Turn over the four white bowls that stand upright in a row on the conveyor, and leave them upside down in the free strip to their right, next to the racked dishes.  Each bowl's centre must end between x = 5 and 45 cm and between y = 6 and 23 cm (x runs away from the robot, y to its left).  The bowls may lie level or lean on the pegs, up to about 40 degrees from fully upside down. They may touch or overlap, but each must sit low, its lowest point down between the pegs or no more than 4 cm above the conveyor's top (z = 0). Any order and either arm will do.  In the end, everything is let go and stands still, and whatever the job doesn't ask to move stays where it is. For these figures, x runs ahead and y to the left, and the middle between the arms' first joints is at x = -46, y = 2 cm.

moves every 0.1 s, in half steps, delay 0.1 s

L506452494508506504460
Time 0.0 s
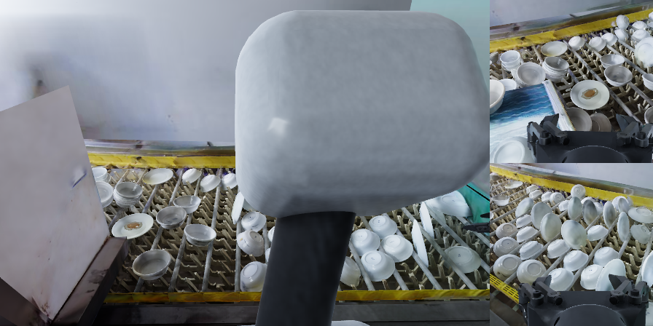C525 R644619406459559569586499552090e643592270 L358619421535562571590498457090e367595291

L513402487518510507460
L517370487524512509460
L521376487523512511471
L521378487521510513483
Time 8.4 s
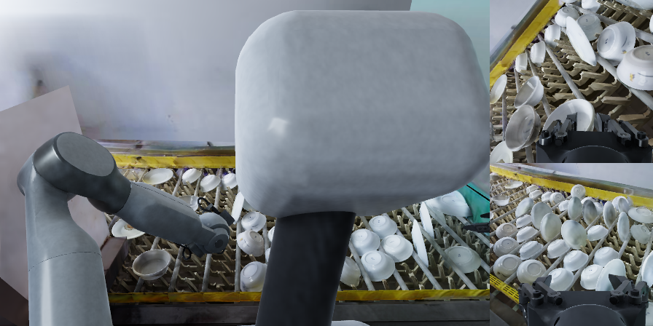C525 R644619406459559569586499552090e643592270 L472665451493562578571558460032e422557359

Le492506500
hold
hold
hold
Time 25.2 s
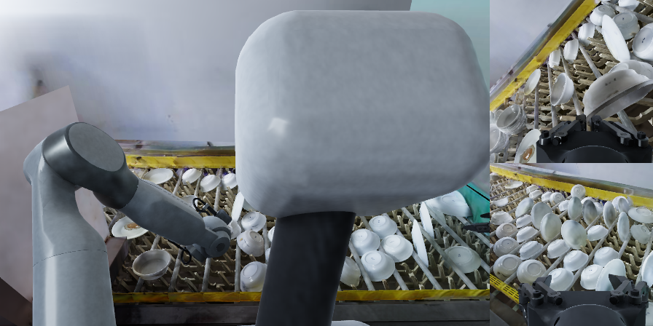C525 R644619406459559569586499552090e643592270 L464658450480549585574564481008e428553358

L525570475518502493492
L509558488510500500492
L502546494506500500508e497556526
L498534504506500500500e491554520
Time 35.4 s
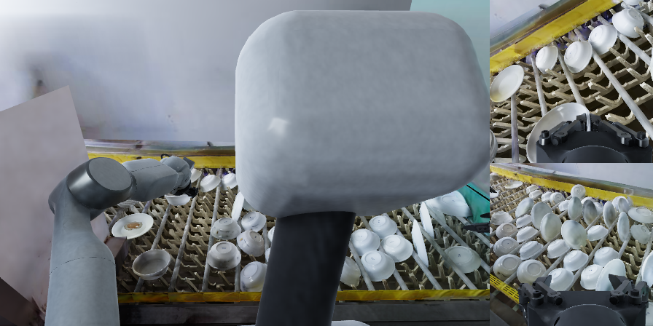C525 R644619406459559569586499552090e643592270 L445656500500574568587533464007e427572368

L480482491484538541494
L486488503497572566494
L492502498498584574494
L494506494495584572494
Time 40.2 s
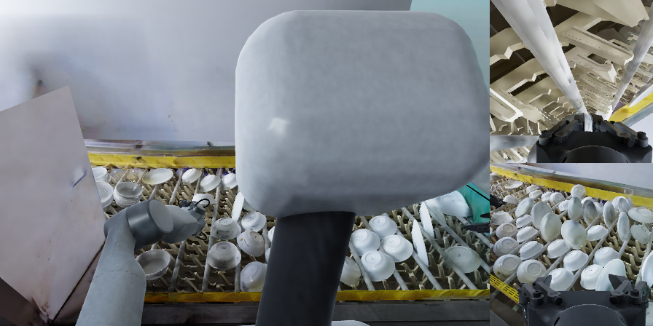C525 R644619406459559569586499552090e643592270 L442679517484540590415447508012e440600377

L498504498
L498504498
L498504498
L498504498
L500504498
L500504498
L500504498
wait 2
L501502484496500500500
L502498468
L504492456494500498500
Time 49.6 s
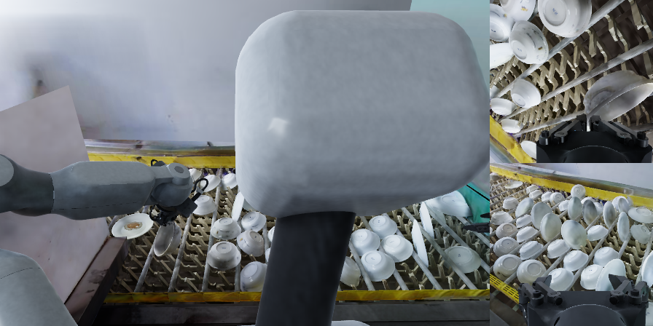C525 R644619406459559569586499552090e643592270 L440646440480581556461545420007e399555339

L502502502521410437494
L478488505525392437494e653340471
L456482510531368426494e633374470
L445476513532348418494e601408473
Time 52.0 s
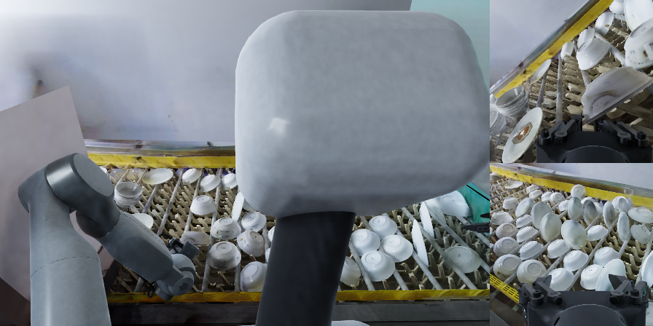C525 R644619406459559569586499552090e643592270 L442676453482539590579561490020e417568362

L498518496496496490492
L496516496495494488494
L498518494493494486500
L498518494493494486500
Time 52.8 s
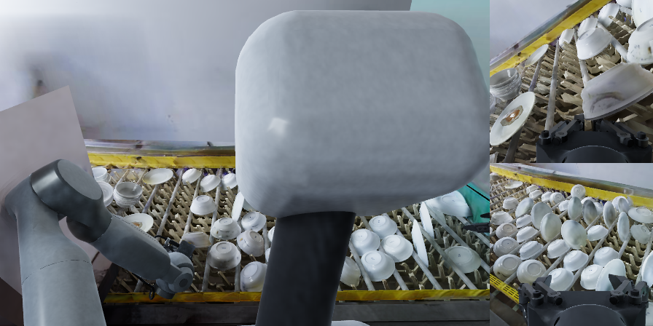C525 R644619406459559569586499552090e643592270 L441679452482545587586551492013e413570361

L500504498
L500504498
L500504498
L500504498
L500504498
L500504498
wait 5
L501498484498500498500
L502496468496500498500
L504492454494500498500
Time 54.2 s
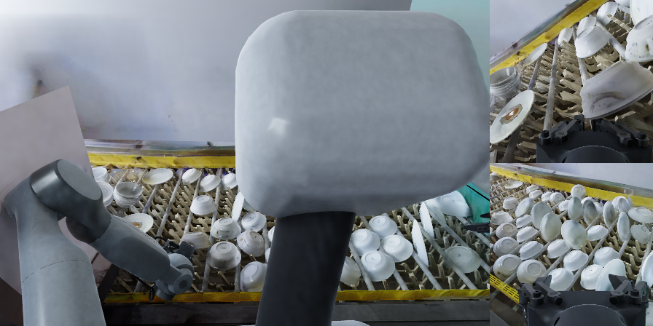C525 R644619406459559569586499552090e643592270 L442680449482546587586550491013e412569360

L503492448492500498500
L503488444492500498500
L503482442492500498500
L504450450488500497500
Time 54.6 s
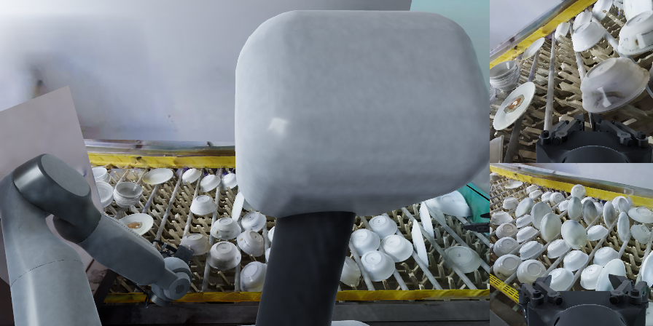C525 R644619406459559569586499552090e643592270 L443678438483551584586549488013e409563354

L504422458484500497500
L507402470486500497500
L506402468484500495500e463438406
L505402470484500495540e465448402
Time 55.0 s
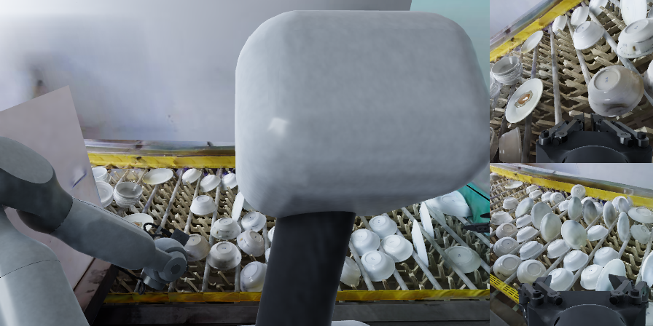C525 R644619406459559569586499552090e643592270 L442662430483562576587546482013e404551340

L507400472484500493540
L507436484492502496540
L504472500502500498540
L500500498500500500536
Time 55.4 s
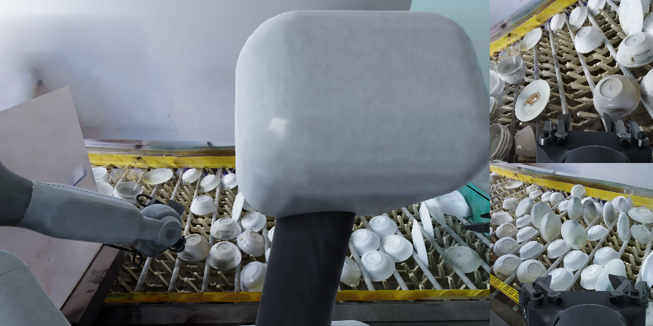C525 R644619406459559569586499552090e643592270 L443649427485568572588542479060e400545327

L500502498498500498523
L500502498498500498509
hold
hold
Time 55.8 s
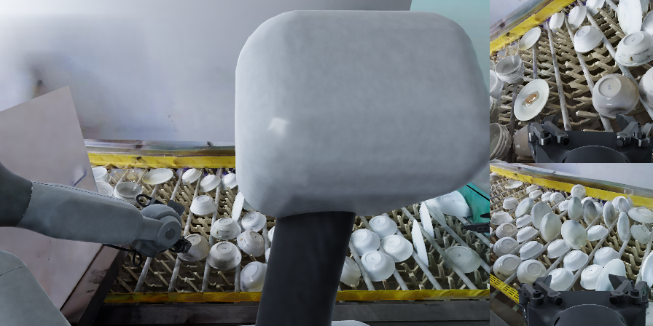C525 R644619406459559569586499552090e643592270 L443650426485568572588542478088e400545327

hold
hold
hold
hold
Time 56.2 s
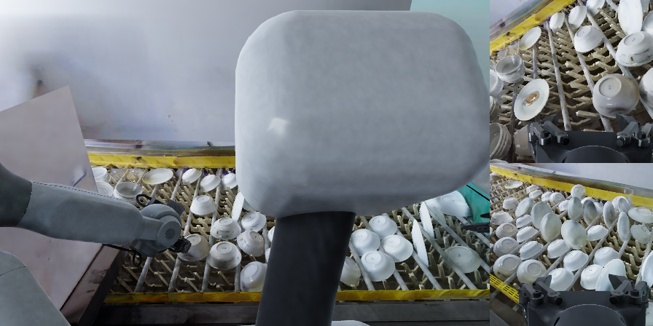C525 R644619406459559569586499552090e643592270 L443650426485568571588542478089e399545327

hold
hold
hold
hold
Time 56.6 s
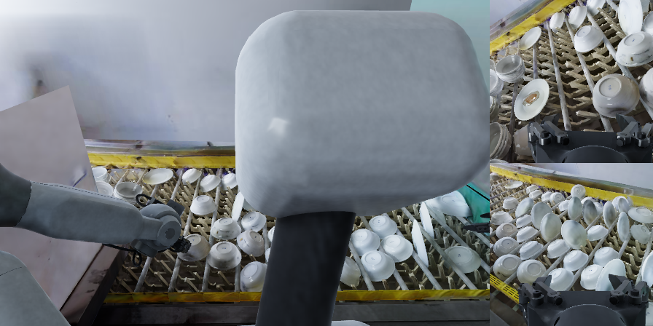C525 R644619406459559569586499552090e643592270 L443650426485568571588542478089e399545327

hold
hold
hold
hold
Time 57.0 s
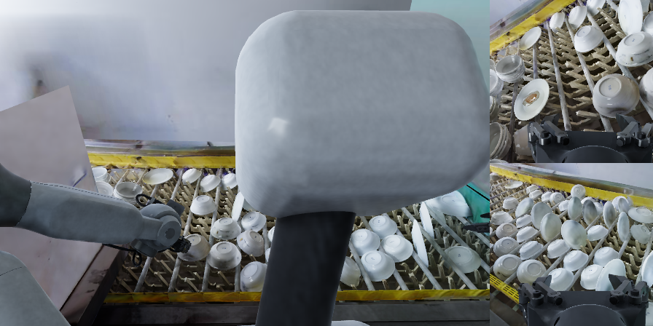C525 R644619406459559569586499552090e643592270 L443650426485568571588542478089e399545327

done
